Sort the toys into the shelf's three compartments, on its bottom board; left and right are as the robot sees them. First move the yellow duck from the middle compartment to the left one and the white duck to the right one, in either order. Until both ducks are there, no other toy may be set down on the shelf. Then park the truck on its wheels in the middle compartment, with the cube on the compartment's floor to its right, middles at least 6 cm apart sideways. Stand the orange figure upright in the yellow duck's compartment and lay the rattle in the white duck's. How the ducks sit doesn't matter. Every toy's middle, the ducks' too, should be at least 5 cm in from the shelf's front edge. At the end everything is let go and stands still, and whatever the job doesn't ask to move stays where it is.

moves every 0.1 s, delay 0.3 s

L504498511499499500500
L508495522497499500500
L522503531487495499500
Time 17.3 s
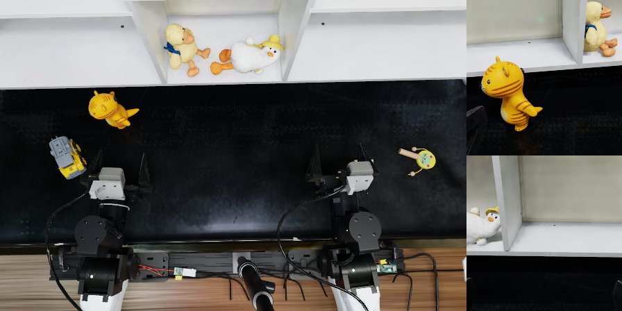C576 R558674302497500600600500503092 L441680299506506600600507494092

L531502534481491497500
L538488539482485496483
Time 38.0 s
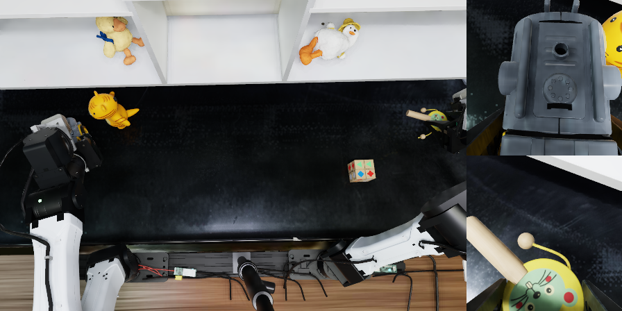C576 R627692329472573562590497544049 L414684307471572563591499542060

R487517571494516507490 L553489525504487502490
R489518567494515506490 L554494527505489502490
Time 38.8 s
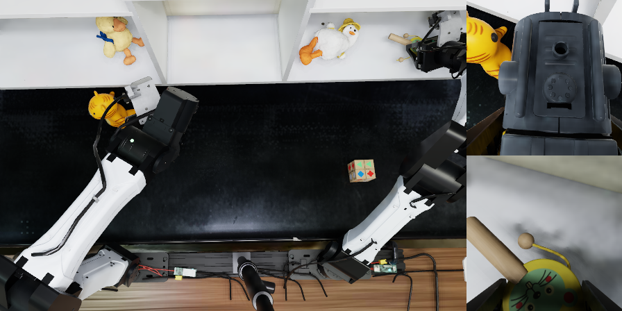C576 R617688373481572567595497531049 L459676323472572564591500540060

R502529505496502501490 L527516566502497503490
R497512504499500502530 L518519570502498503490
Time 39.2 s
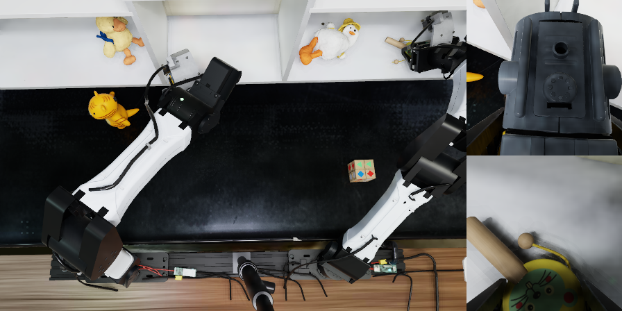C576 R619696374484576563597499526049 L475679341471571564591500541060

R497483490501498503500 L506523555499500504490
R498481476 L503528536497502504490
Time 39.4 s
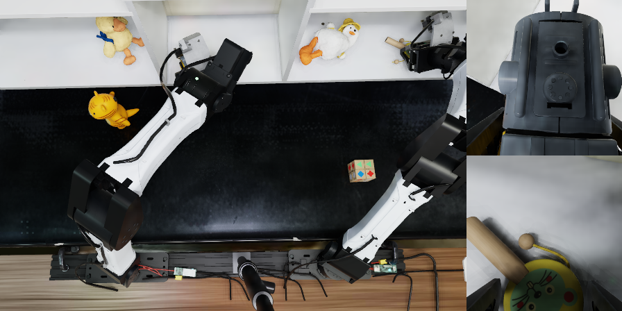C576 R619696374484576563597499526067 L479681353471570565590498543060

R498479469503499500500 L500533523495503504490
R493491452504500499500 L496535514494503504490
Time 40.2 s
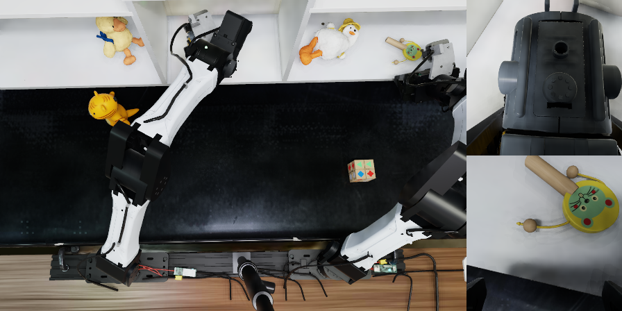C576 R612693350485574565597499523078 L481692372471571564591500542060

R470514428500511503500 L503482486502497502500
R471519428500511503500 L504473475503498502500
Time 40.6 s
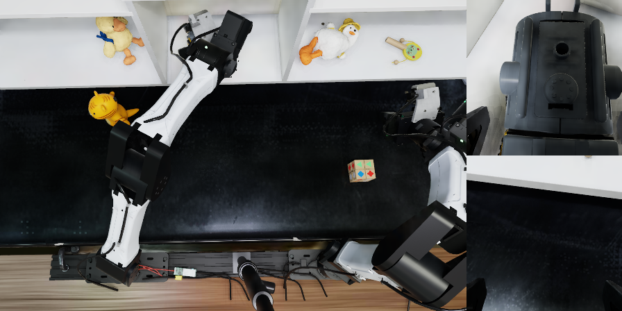C576 R601693325490572569599499515078 L481692371470572563591501542088

R471527431499503502500 L483466442514501507500
R474525444 L467480438515501510500
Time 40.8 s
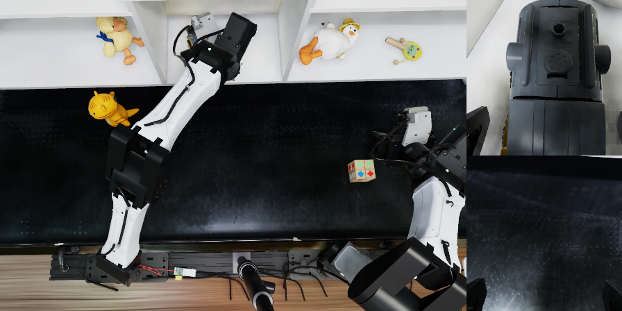C576 R596694313494571570600499509078 L483689368470571563591501542088

R477520458501496501500 L454488440515501512500
R485513479501494501500 L439501448514502515500
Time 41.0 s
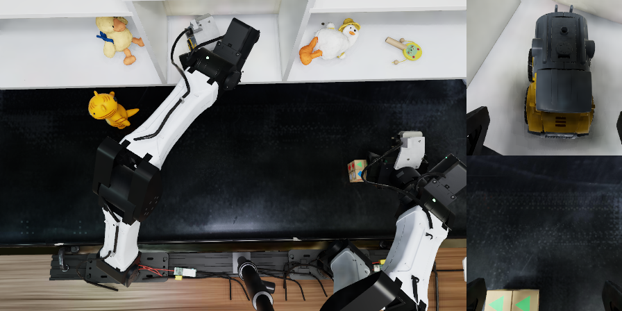C576 R592697300498572570600500503078 L483681360472567569591497540088

R489510492502494500500 L432510454513502517500
R492508499501495501500 L428517457511503519500
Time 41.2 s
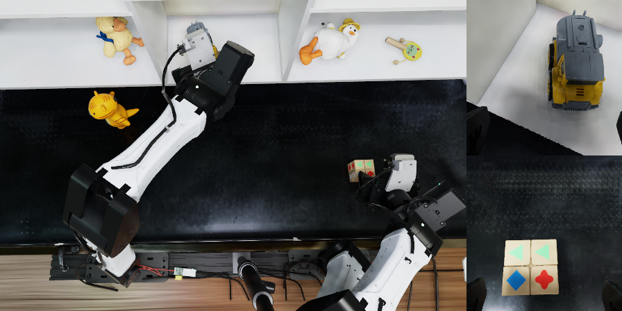C576 R589700289500572569600500500078 L480675351473559576592492538088

R493509499500497503500 L425521458509502520500
R494509499500498503500 L428524458504503519500
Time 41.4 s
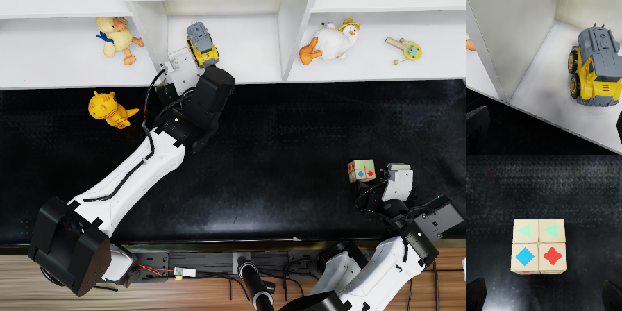C576 R587701286500572569600499501078 L472673343474547584593488536088

R494509499500498504500 L433526459499504516500
R495507499500499503500 L444534460495505512500
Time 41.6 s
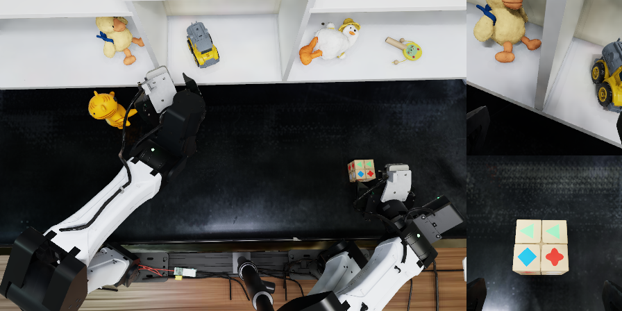C576 R587701286499571570600498503078 L460673336472536589593487534088

R498504500 L454541460494506509500
R499502500 L471545467494507506500
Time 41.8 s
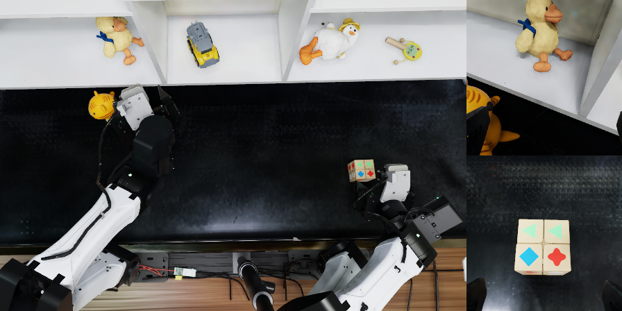C576 R586702286498571570600498504078 L446674329468528591593491536088

L484544474494507505500
L496533486494507503500
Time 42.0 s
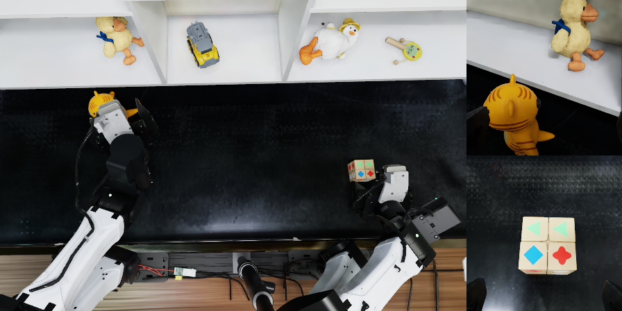C576 R586702286497571570600500505078 L435676322465526590593495537088

L501524492494505503500
L503516496495504502500
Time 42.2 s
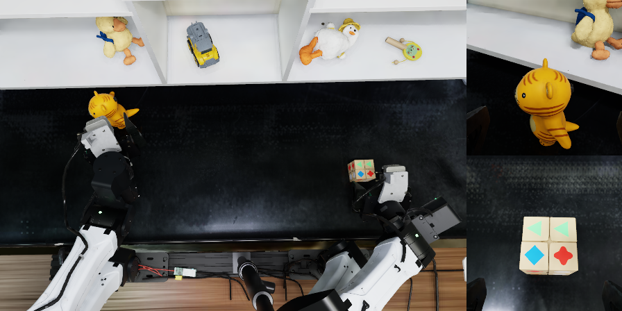C576 R585703286497571570600500505078 L429681317465525590593496537088

L502515496496503502500
L501515496496502502500
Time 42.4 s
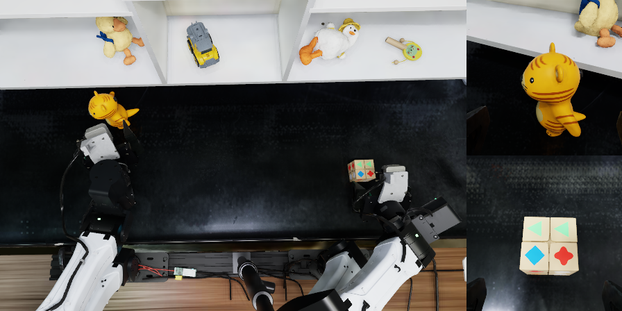C576 R585703286496571570600500505078 L428685315467526591594498534088

L500515495496501502500
L499513496496501502500
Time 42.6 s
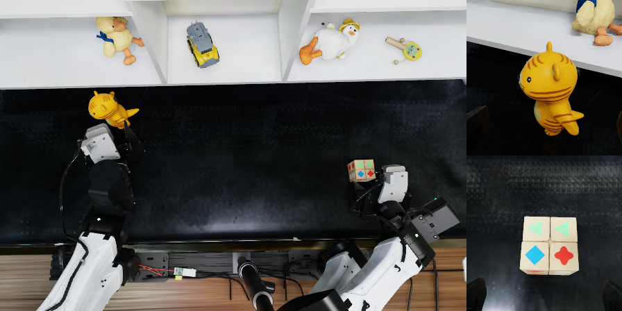C576 R585703286496571570600500505078 L428685315469527591594498533088

L499509498
L500505499
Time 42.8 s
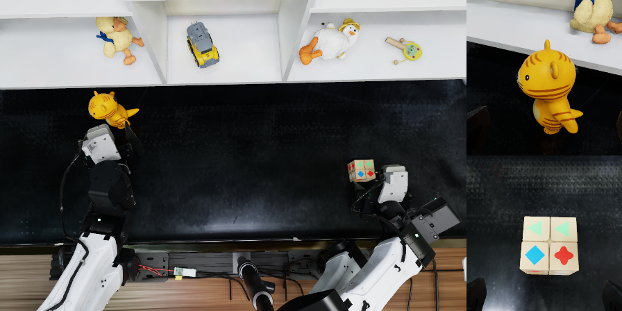C576 R585703286496571570600500505078 L428686315469527591595499532088

L500502500
hold
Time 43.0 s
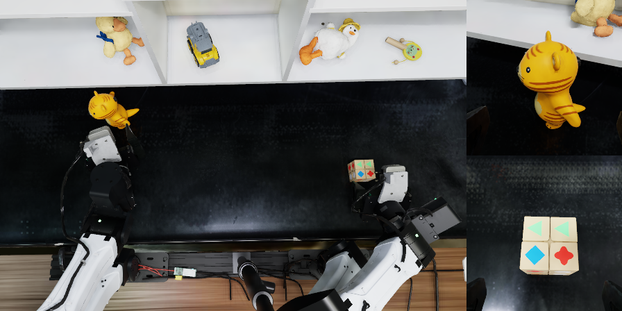C576 R585703286496571570600500505078 L428687314470528591595500532088

hold
hold
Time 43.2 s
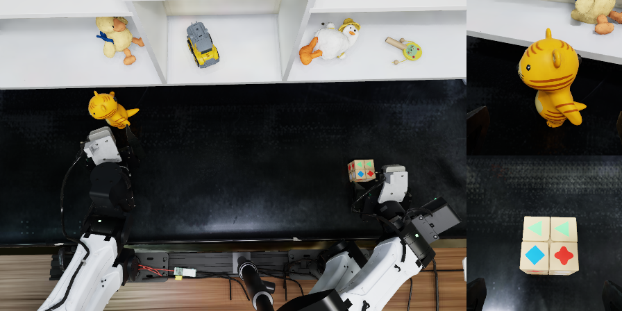C576 R585703286496571570600500505078 L428688314470529591595501531088

hold
hold
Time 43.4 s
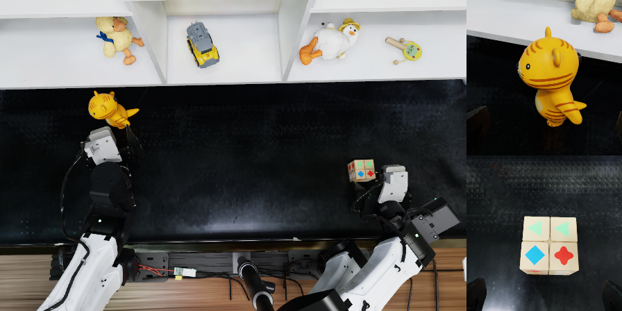C576 R585703286496571570600500505078 L428688314470529591595501531088

R501512509 L494504513
R502523518 L489508525
R498531520497502503500 L486515537
R497532517495505506500 L487510546499503500500
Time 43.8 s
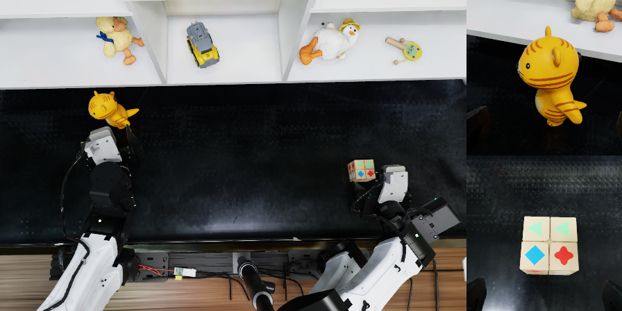C576 R586703287497570571600498505078 L428688314469528591595500532088

R498528516495506505500 L490498548503504500500
R499526515495506504500 L493496543503504500500
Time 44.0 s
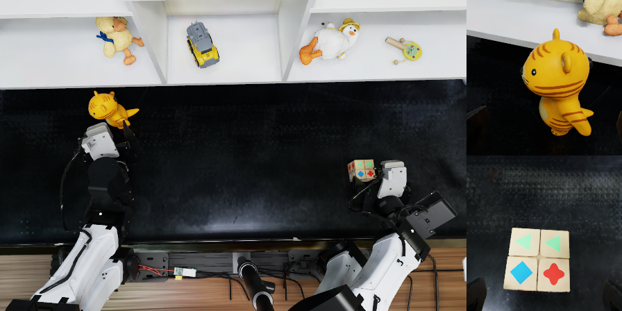C576 R587706291497569573600496507078 L425692318468530590594501534088

R499519507495505504500 L496497537502504500500
R499511500495505503500 L496495534503503500500
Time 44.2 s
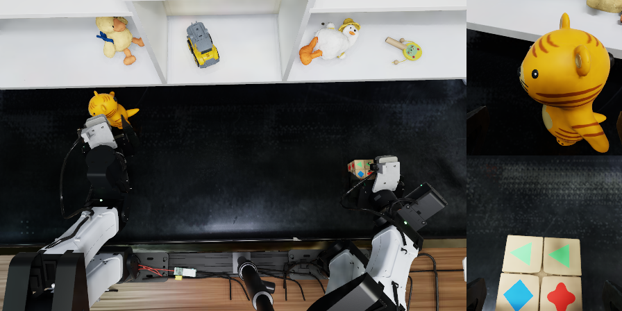C576 R587711295496569572600497507078 L422695324467532589594501534088

R501504499497503501493 L498491525504502500500
R501502501498502500493 L500490516504502500500
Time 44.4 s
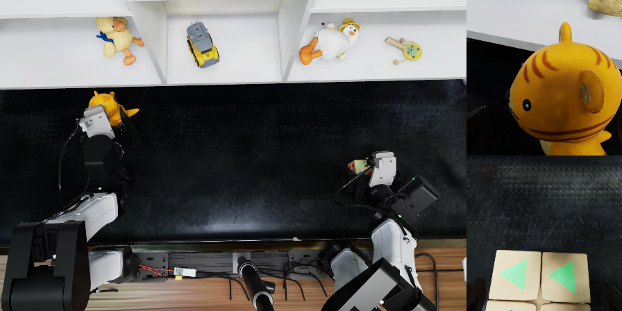C576 R586715297496570572600499506078 L420697330469532589594501533088

R501501501499501500490 L501489511504501500496
R501501501499501500493 L500489510503501500500
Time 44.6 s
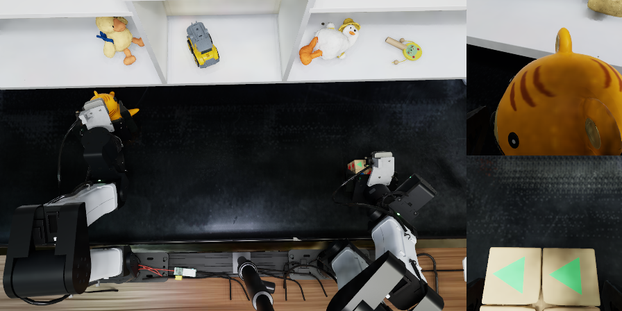C576 R586716297496571570600501504076 L419698334469532590595501532088

R501500501499501499485 L500489510503501500493
R501500501500501499488 L500489510503501500495
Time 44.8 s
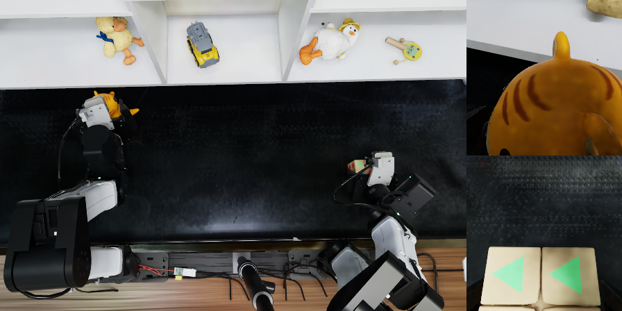C576 R586717297496572570600501504070 L419698335470532590595501531087

R501499501500501499463 L500492507502500500489
R501499500500500500468 L500497504501500500491
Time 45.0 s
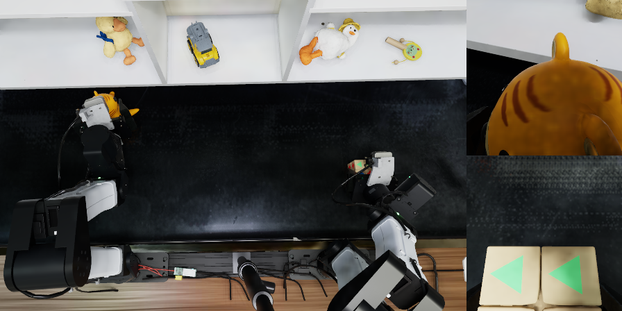C576 R586717297497572569600502503062 L419698335470532590595501531083

R500485494500500500474 L500499501500500500466
R500471489500500500474 L500500500500500500469
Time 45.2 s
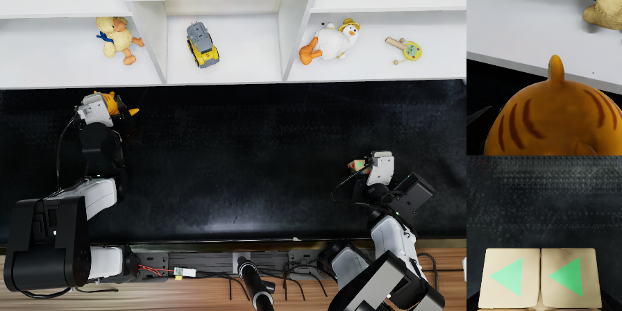C576 R586717297497572569600501503051 L419696337471530591595500530078

R503454490502499498474 L500488489500500500482
R510441497507498494490 L501476479500500500483
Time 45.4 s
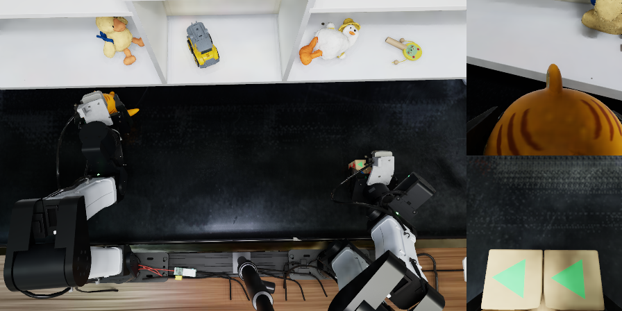C576 R586717297497573569600502502049 L419695337471529591595500530066

R511451505509497493490 L501462469501500500483
R507468508508496494490 L500453464503500500490
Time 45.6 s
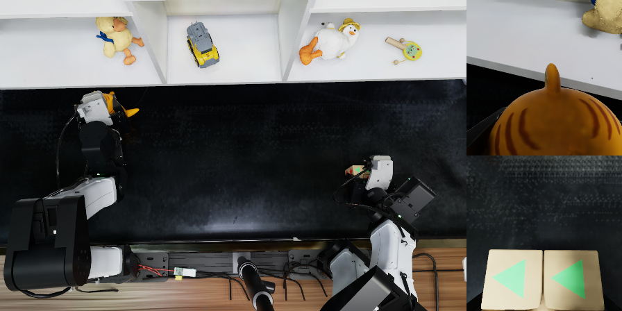C576 R583715292494576564600507501049 L419695337471530591595500530059

R502484506505496497490 L500468473503500500490
R501487505504497498490 L500484486504500500490
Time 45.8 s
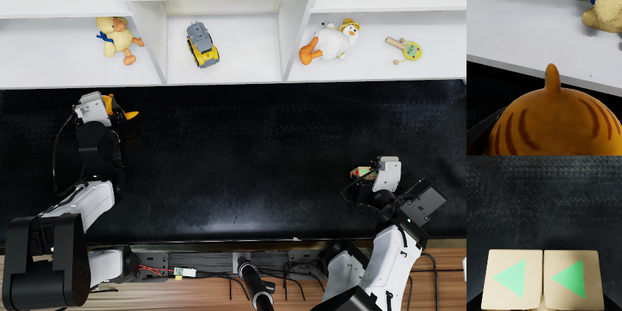C576 R585707291497576565600505500049 L419692334471532590595501530059

R502487506505497498490 L501502494
R502487506505498499490 L500508495
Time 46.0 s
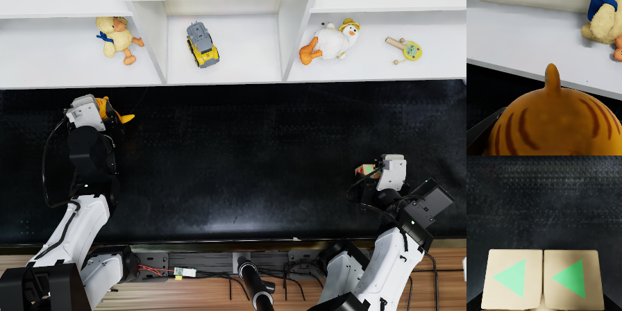C576 R586704291498575566600503501049 L419683329471531591595500531059

R502488505504498499490 L500508495
R501492503503499499490 L500508495
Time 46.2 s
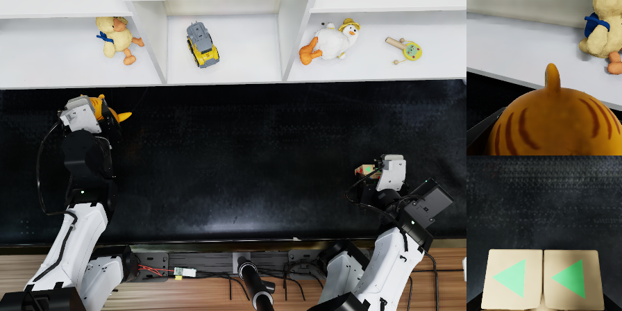C576 R585704291497575566600502501049 L419680328471528591595500531059

R500496501 L500507495
L500503496
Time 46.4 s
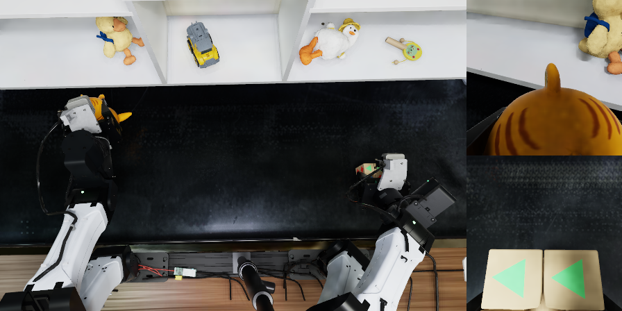C576 R586703292497573568600502502049 L419680328471528591595500530059

L500500498
L500498499
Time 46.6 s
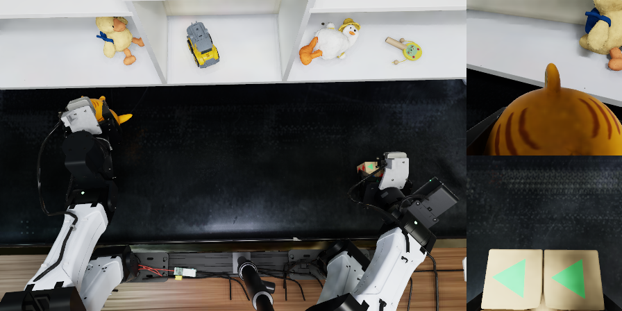C576 R586701293497572569600501503049 L419681327471529591595500530059

hold
hold
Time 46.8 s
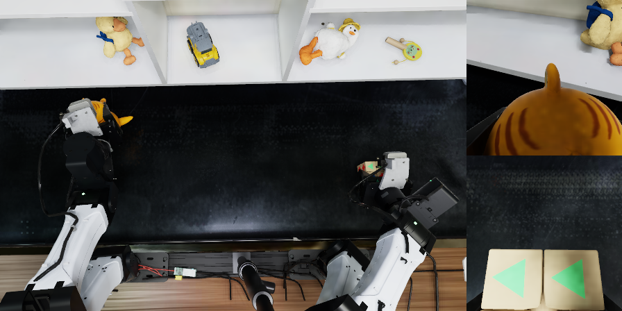C576 R586701293497572570600501503049 L419682326471530591595500530059

hold
hold
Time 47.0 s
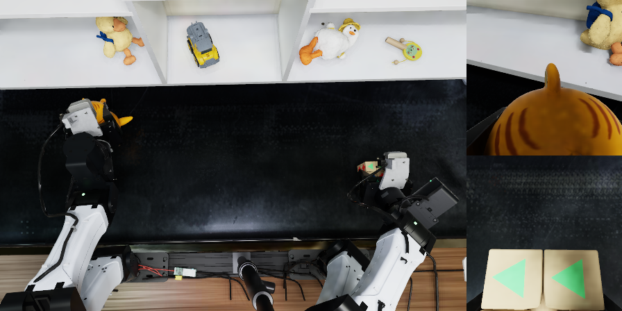C576 R586701293497572570600501503049 L419682326471530591595500530059

hold
R490499508 L495490510
R480497516 L489482520
R464494530 L479467539
R455495537498505501490 L473454555
R451496540496510503490 L469455564501503502490
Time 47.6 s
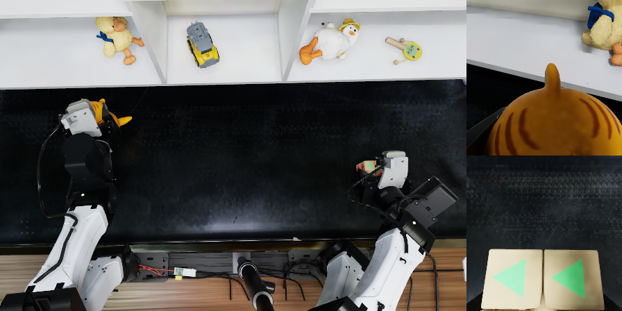C576 R584700294496571570600500506049 L418682327471530591595500531059

R456495543496515502490 L467462567501505503490
R460490548498517501490 L466481568499507504490
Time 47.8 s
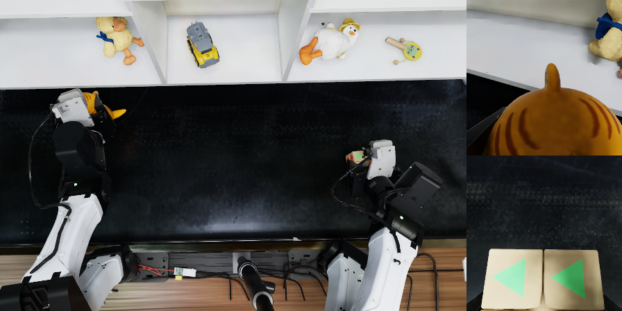C576 R575698301492570571599498513049 L414678332469531590595500532059

R461487550499517499490 L465495569498508505490
R460486552500516499490 L472503560498507504490
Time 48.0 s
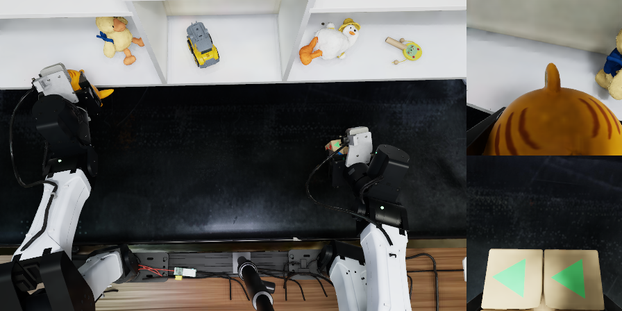C576 R563698307488571569599500517049 L407671343469530590594500533059

R457485553502515498490 L478506551498506503490
R456485554503513498490 L488504534499505502490
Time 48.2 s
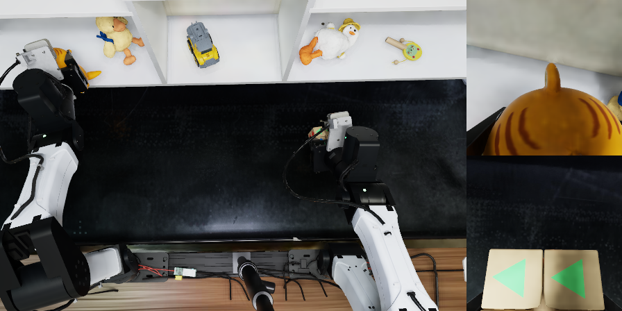C576 R553696315488573568599502516049 L400668354470530591595501531059

R454485554504512498490 L494502524501503501490
R454486555503510498490 L498504516
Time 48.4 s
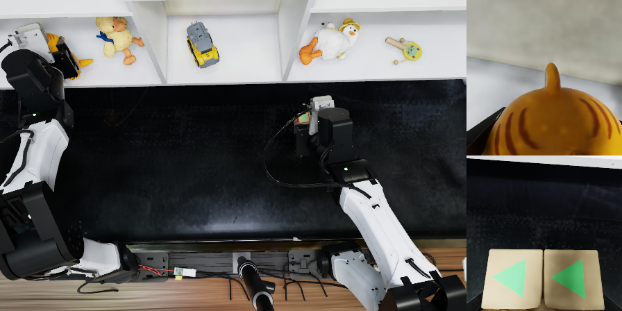C576 R544695323490574566599502513049 L395670363472531591596503529059

R453489555502509498490 L499505514
R459494561503508498490 L499505512
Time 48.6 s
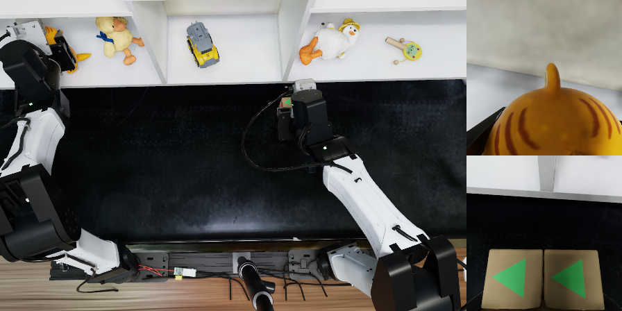C576 R535692332492574567599501510049 L393672367473532591596504527059

R465498566503507498490 L499504510
R475504564502506498490 L499504509
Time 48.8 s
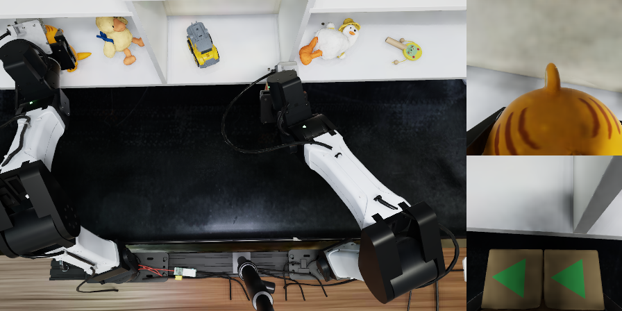C576 R525690341493574567600501509049 L393672368474531591596504526059

R481507559501505498490 L499503509
R490510541501505498490 L499503509
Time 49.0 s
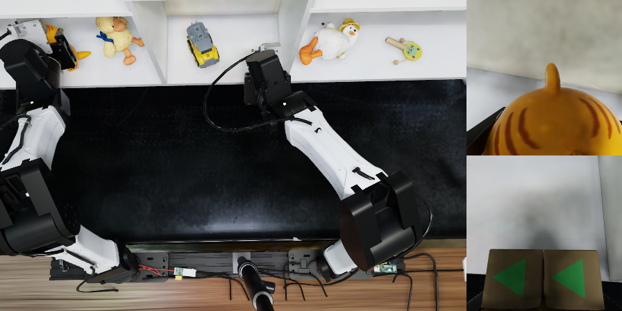C576 R517688351494573568600501507049 L393672369474530592596504526059

R496513528502504498490 L499503509
R501515515501504497490 L500504507
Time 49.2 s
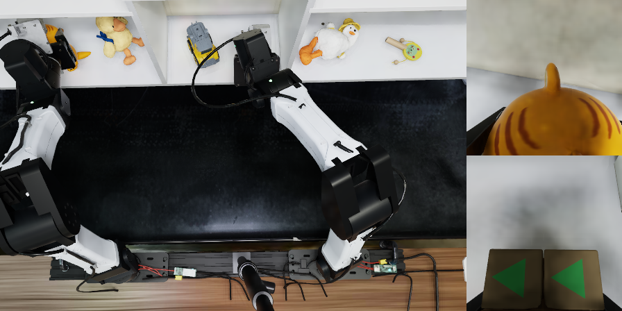C576 R512689362495573568600501506049 L393673369474531592596504526059

R503515512501504497490 L501505504
R504511510502504498490 L501504502
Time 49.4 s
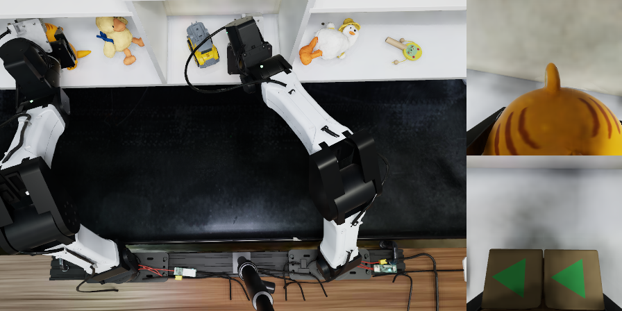C576 R509690368495573568600502506049 L392672370474530592596504526059

R504507509502504498490 L500503501
R505505507502504498490 L500503500
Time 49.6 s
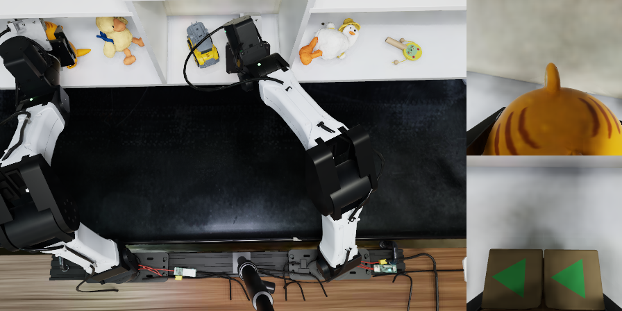C576 R508692369495573568600501506049 L392672371474530592597504526059

R505505506501504498490 L500502500
R505505506501504498490
